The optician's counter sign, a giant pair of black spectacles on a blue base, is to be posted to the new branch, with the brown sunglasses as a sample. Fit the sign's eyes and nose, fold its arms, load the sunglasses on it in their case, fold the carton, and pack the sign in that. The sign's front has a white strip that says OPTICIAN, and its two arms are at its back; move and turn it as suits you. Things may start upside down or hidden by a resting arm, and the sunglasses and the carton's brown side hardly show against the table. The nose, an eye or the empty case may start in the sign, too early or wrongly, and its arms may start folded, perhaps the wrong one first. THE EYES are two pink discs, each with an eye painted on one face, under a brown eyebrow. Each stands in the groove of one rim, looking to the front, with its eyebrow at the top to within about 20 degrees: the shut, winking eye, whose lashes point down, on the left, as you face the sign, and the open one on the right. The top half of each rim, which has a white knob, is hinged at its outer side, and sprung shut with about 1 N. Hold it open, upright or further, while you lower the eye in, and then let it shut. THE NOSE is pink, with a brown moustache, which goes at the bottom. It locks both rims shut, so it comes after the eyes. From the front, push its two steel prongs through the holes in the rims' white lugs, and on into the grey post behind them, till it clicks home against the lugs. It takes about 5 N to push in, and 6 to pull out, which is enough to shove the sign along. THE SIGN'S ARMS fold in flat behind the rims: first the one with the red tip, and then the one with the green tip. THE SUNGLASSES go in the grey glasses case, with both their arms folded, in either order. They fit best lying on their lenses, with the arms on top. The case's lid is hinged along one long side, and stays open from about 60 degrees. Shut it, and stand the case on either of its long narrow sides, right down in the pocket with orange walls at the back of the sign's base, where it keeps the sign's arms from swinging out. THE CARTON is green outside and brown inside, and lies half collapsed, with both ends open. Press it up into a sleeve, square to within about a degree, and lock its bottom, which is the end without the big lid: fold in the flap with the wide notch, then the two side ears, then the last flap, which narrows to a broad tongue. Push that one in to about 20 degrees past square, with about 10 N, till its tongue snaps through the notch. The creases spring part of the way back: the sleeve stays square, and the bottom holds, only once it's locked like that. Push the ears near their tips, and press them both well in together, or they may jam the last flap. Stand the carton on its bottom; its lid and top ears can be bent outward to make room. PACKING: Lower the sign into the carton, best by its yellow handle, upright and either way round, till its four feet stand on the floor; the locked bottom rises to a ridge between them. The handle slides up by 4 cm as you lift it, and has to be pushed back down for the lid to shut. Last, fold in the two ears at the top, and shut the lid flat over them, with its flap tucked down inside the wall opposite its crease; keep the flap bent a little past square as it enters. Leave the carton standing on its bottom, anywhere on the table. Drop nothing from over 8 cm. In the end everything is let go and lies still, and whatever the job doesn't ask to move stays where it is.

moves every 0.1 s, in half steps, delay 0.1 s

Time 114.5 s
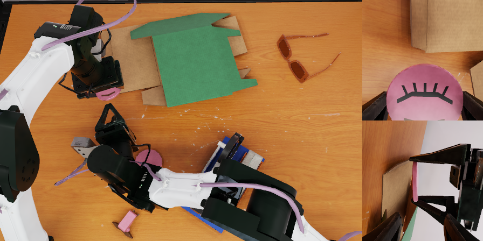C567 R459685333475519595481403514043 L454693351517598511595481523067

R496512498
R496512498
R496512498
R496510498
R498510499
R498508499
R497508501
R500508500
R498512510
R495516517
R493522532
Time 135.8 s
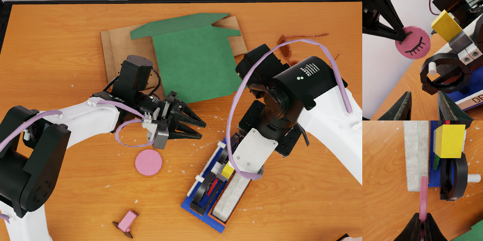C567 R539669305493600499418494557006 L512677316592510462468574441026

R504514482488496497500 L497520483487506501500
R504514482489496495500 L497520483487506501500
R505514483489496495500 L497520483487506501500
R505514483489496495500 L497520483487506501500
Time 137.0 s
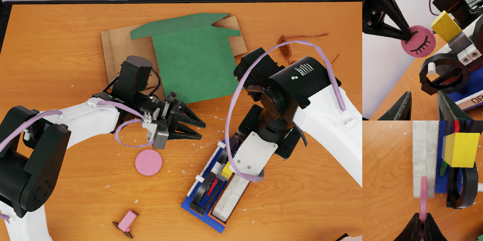C567 R540671303495600494417499556006 L512677316592510462467573440026

L499514488489506500500
L499514488492506499500
L498516486489506500500
L498516486489506500500
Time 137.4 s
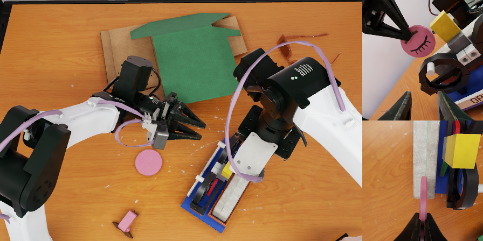C567 R540671303495600494417499555006 L512677316592510462467573440026

L498516486489506500500
L498516486489506500500
L498516486489506500500
L499516488489506500500
L498514490491504500500
L499508493496502500500
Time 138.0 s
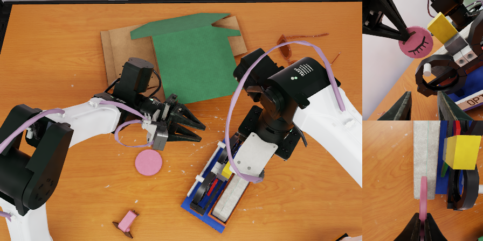C567 R540671303495600493417500555006 L512678315591508460467572439026

L498502495
hold
hold
hold
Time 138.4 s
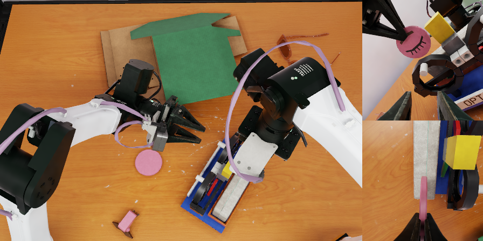C567 R540671303495600493417500555006 L511679315591508460466571439026

R496500500 L504500495
R493500501 L507500494
R485504504 L515498491
R479506508 L522496490
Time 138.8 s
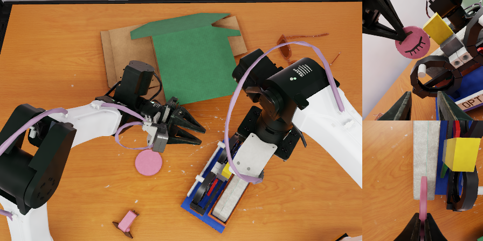C567 R539671302495600493416500555006 L512680314591508459466571438026

R475508513 L526496492
R471510516 L531496494
R467506520503506503500 L531496499
R465502524505506504500 L530500502504494502500
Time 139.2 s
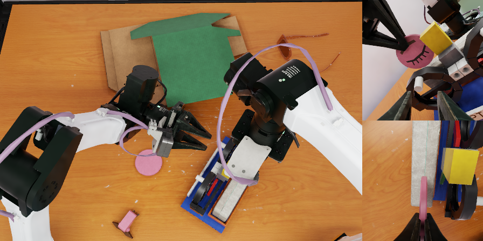C567 R537673301497600491415502552006 L515679310590506456465571439026

R469498526507506505500 L523504508501492503500
R473494525508506506500 L521506512501492503500
R478494525508508506500 L521506512501490503500
R479492523508506506500 L523508508503490503500
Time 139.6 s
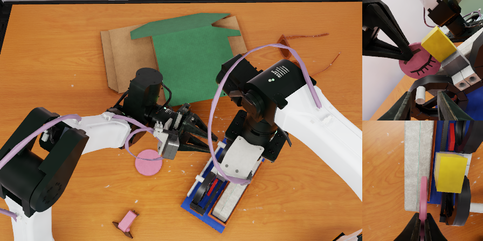C567 R535674302497599490415503552006 L518678309589506455464571439026

R481492524508506506500 L520506509503490503500
R481492522507506505500 L517506510503490503500
R483492523507506505500 L517506512503490503500
R484492521507506505500 L514508513501490503500
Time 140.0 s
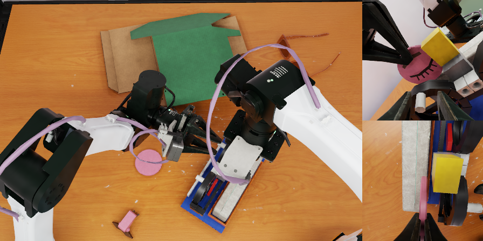C567 R534674302497599490415503552006 L520678308589506454464571439026

R484492521507506505500 L511508514501490503500
R487492520507506505500 L509508515501490503500
R487492520507506505500 L506508516503490503500
R487492520507506505500 L506508516503490503500
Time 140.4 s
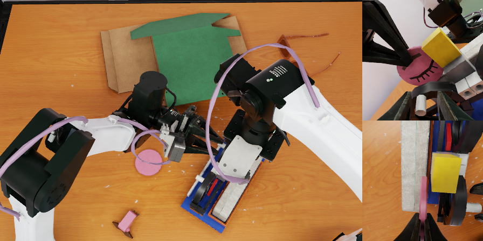C567 R534674302497599490415503552006 L521678307589506454464571439026

R487492520507506505500 L506508516503490503500
R487492520507506505500 L506508516503490503500
R487492518507506505500 L506508516503490503500
R492496514505504502500 L506506516503490503500
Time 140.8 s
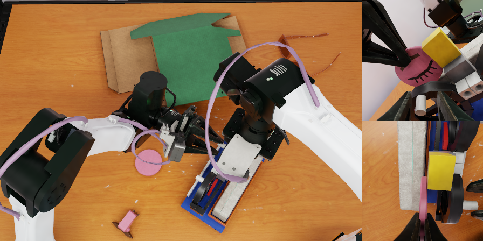C567 R533674303496600491415502553006 L521678307589506454464570439026

R493496512 L506506516503490503500
R493496512 L506506516503490503500
R493496512 L506506516504490502500
R493496512 L506506516504490502500
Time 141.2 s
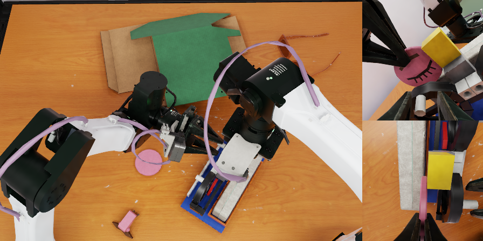C567 R533674303496600491416502554006 L521678307589506455464570439026

R493496512 L505506513504492502500
R493496510 L506504511504494502500
R494498508 L504504511504494502500
R496500505 L504504511504494502500
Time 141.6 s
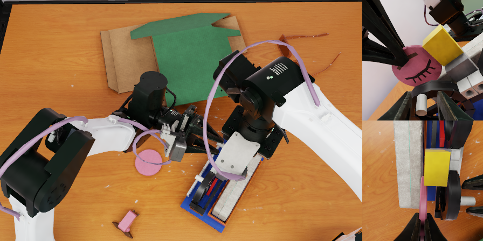C567 R533673304496600492416501555006 L521679308589507456464570438026

R502502496 L504504511504494502500
R505502493 L504502511504494500500
R506502492 L504502511504494500500
R506504492 L506502511504494500500
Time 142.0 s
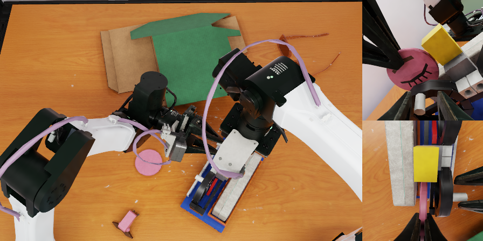C567 R531673305494600495417498555006 L521679308589507456464569438026

R506504492 L504500511504494500500
R506504492 L504500511504494500500
R507504490495498498500 L504502511504494500500
R507504490495498498500 L504500511504494500500
R507502490495498498500 L504500511504494500500
R507502490495498498500 L504500511504494500500
R507502490 L504502511504494500500
R507502490 L504500511504494500500
R506502492 L505500509504496500500
R506502492 L503500508
R506502492 L503500508
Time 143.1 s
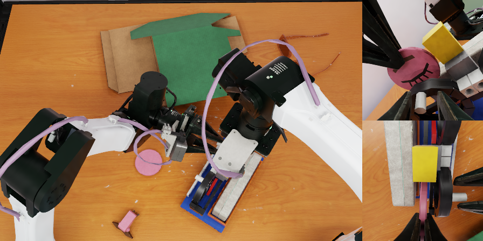C567 R531673305494600495417498555006 L521679308590507457464570438026

R506502492 L503500508
R506502492 L503500508
R506500492 L503500508
R505500493 L503500508
R505500493 L503500508
R505502493 L504498506
R505502493 L502498505
R505502493 L502496505
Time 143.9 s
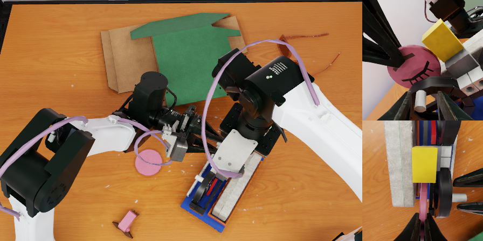C567 R531673305494600495417498555006 L521680309590508458465570438026

R505502493 L503496503
R505502493 L503496503
R507502494 L503496503
R505502493 L501496503
R504500495 L501496503
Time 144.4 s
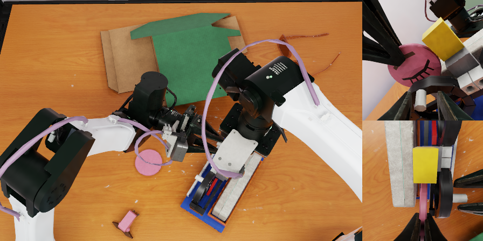C567 R531673305494600494417498555006 L521680309590508458465570438026

R504502495 L501496503
R503500497 L501496503
R503502497 L501496503
R503500497 L501496503
R503500497 L501498503501500498495
R503500497 L501498503500500500495
L500500500500500500494
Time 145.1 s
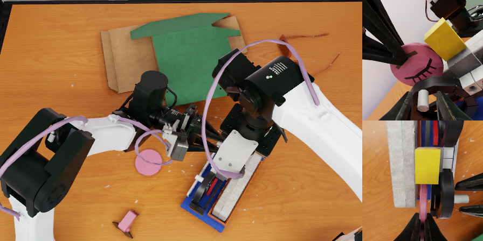C567 R531673305494600494417498555006 L522679309590508458465570438023

L500498500500500500494
L500500500500500500494
L500500500500500500494
L500500500500500500494
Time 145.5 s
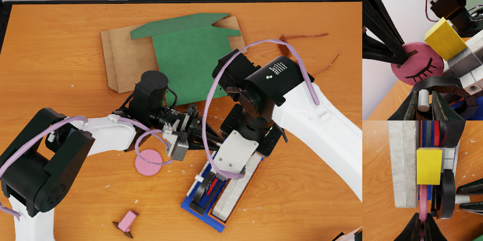C567 R532673305494600494416499555006 L522679309590508458465570438015

L500500500500500500495
L500500500500500500495
L498500499500500500495
L498500499500500500495
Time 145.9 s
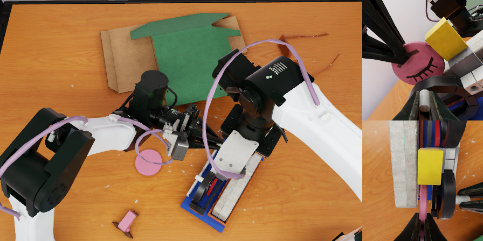C567 R532673305494600493416499555006 L522679309590508458465571438010

L498500499500500500507
hold
hold
hold
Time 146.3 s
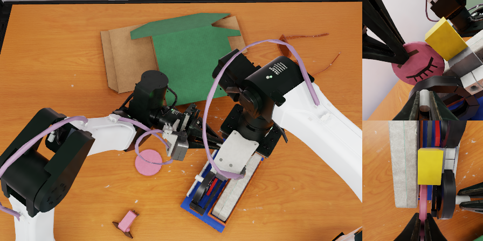C567 R532673305494600493416499555006 L522679309590508458465571439010

hold
L502496501492500503500
L503492503486500507500
L507482510472500514500
L511474516461500520500
L514468522452500525500
L515466524447500525500
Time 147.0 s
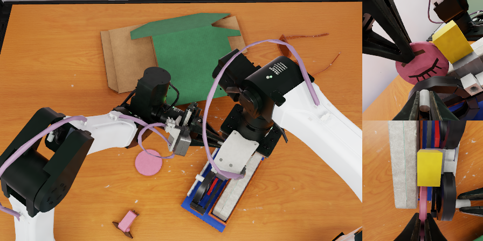C567 R532673305494600493416499555006 L523678310590509457462563432010

L515472524444500528500
L516480523441502529500
L518484523441504529500
L516488523440504528500
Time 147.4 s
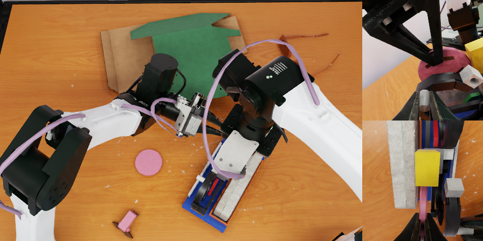C567 R532673305495600493416499555006 L525674314590509456457545422010

L514494522440504528500
L513498519438504527500
L515500520440504528500
L517504521440504528500
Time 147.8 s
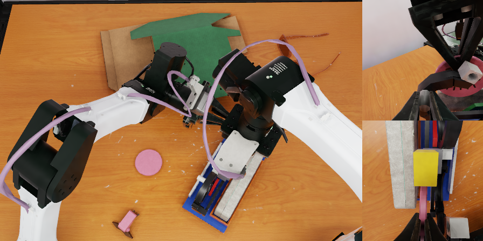C567 R532673305495600493416499555006 L529672319588509454453516413010

L514508522442504527500
L513510519445504526500
L512512516447502525500
L512516516450502524500
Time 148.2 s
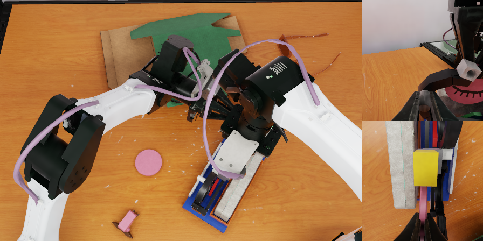C567 R532673305495600493416499555006 L531673323587507451452490413010

L511518516453502523500
L511522516455500522500
L508520512466500518500
L507522510469500517500
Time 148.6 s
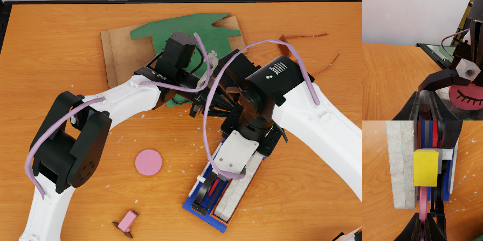C567 R532673305495600493416499555006 L533674326586506450454469417010

L508524512471500516500
L508526512471500516500
L507526510472500514500
L506526507474500515500
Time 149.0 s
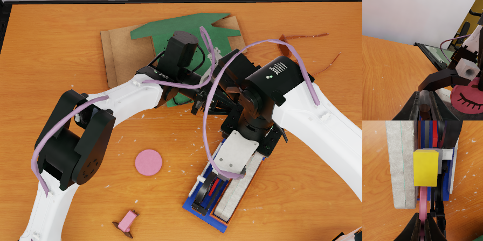C567 R532673305495600493416499555006 L534675327586505449456458421010

L504524506480500511500
L503524503485500509500
L502522501489500506500
L502520501491500505500
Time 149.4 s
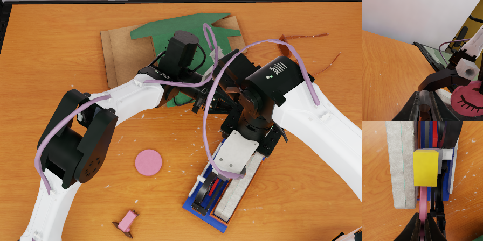C567 R532673305495600493416499555006 L534675328586504449457451424010

L502520501494500504500
L502520501495500502500
L502520501
L502520501
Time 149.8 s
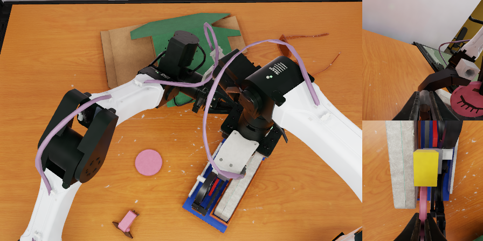C567 R532673305495600493416499555006 L534676328586504449458449425010

L500518500
L499518497
L499518497
L499518497
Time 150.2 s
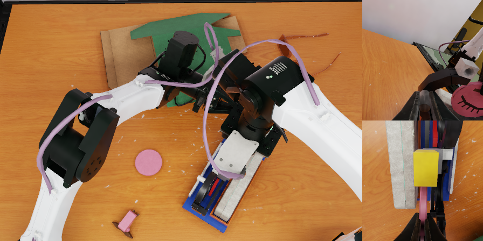C567 R532673305495600493416499555006 L534676328586504449457449425010

L499518497
L499518497
L499518497
L499518497
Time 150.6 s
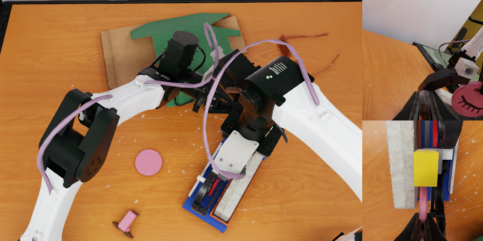C567 R532673305495600493416499555006 L534676328586504449457449425010

L499518497496500505500
L499516497494500504500
L499516497493500506500
L499516497493500506500
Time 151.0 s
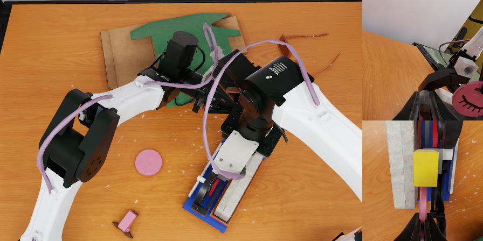C567 R532673304494600493416499555006 L534676328586504449457450425010

L499516497493500506500
L499516497493500506500
L499516497494500504500
L501516498494500504500
L499516497493500506500
L499516497494500504500
L499514497493500506500
L499514497493500506500
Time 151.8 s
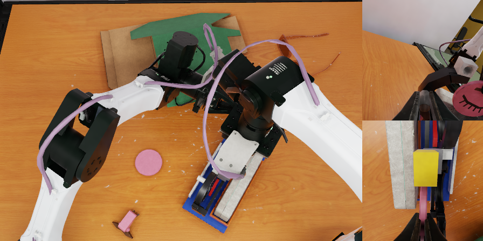C567 R532673304494600493416499555006 L534676328586504449457451425010

L499514497493500506500
L499514497493500506500
L499514497494500504500
L499514497494500504500
L499514497493500506500
L499514497493500506500
L499514497493500506500
R503500503 L499514497493500506500
R504500506 L499514497494500504500
R507498514501496498500 L499514497494500504500
R508498517501494498500 L499514497493500506500
R498498523501494498500 L499514497493500506500
R484498530503494499500 L499514497493500506500
R471502531 L499514497493500506500
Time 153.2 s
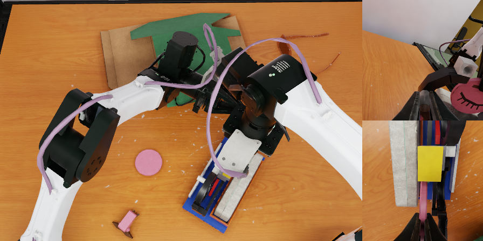C567 R533673305494600493416499554006 L534676328586504449457451425010

R468506527 L499514497494500504500
R472508523 L499514497494500504500
R473510516 L499514497493500506500
R475514511 L499514497493500506500
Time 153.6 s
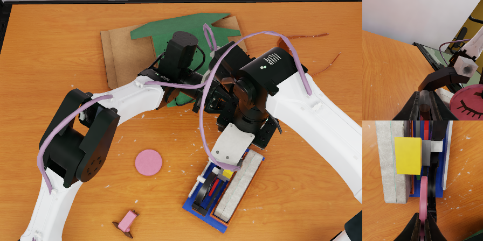C567 R530673308494600493415499553006 L534676328586504449457451425010

R479518508 L499514497493500506500
R481516509 L499514497493500506500
R483520508 L499514497494500504500
R486524507 L501514498494500504500
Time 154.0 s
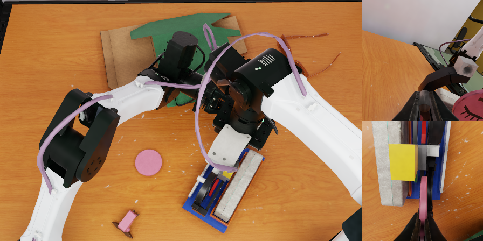C567 R528674308494600493414499552006 L534676328586504449457451424010

R487524505 L499514497493500506500
R489524504 L499514497493500506500
R490520507 L499514497493500506500
R492518508 L499514497493500506500
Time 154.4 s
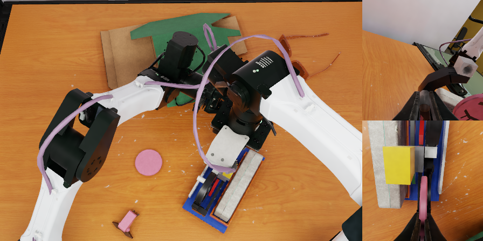C567 R528675308494600493414499552006 L534676329586504449457451425010

R493516506 L499514497494500504500
R493516506 L499514497494500504500
R493516506 L499514497493500506500
R493516506 L499514497493500506500
R493516506 L499514497493500506500
R493516506 L499514497493500506500
R493516506 L499514497494500504500
R496512505 L499514497494500504500
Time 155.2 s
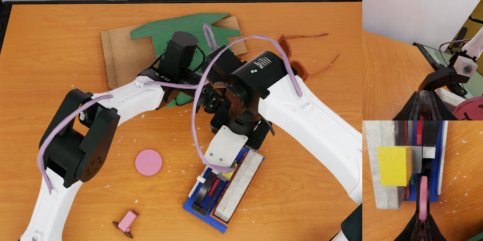C567 R527675308494600493415499552006 L534676329586504449457451424010

R498508504 L499514497493500506500
L499514497493500506500
L499514497493500506500
R504498500 L499514497493500506500
